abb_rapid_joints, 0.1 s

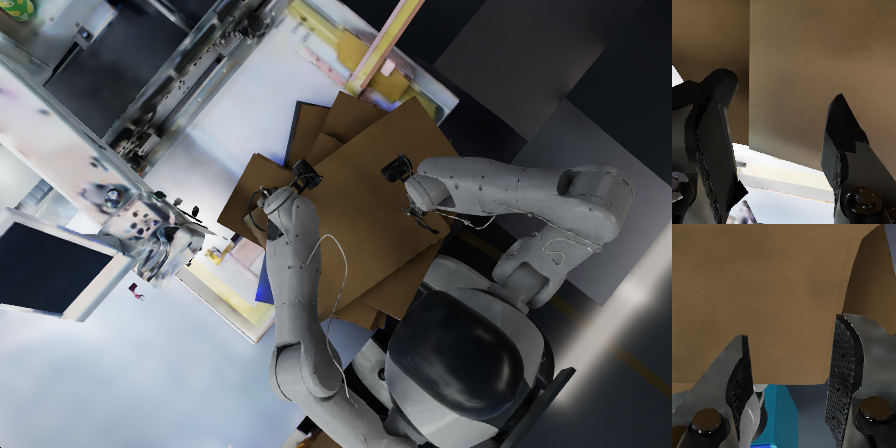R joints -89 67 97 -130 88 30 48, 248 -240 135, -12 4 -99, -23 -97 -1, 32. L joints -41 -97 44 -62 -13 -38 -51, 533 -5 140, 29 3 -96, -95 11 -28, 32. Camera 349 -16 1540, 3 -4 -100, -77 -64 0
T_ROB_R: MoveAbsJ [-89.5,67.5,97.2,-130.1,87.6,30.4,47.6], vmax, fine, tool0;
T_ROB_R: g_MoveTo 32.3;
T_ROB_L: MoveAbsJ [-41.0,-96.6,44.3,-62.3,-13.4,-37.8,-51.5], vmax, fine, tool0;
T_ROB_L: g_MoveTo 32.4;

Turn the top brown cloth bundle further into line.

T_ROB_R: MoveAbsJ [-88.3,67.2,96.9,-131.7,88.1,31.0,46.9], vmax, fine, tool0;
T_ROB_R: g_MoveTo 33.0;
T_ROB_L: MoveAbsJ [-39.7,-98.0,44.8,-58.8,-10.3,-41.5,-50.3], vmax, fine, tool0;
T_ROB_L: g_MoveTo 32.5;
